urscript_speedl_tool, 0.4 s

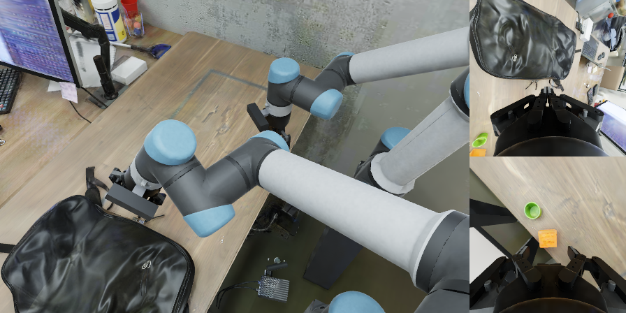R 129 812 672, 1 100 0, -39 0 92, 85. L -233 650 377, -48 87 15, -83 -50 25, 1. Camera 923, 0 80 60, 100 -1 0

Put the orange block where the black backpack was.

speedl(in_tool([0.000, 0.001, 0.124, 0.00, 0.00, 0.00]), a=5) # right
rq_move(1) # right
speedl(in_tool([0.000, 0.000, 0.000, 0.00, 0.00, 0.00]), a=5) # left
rq_move(255) # left
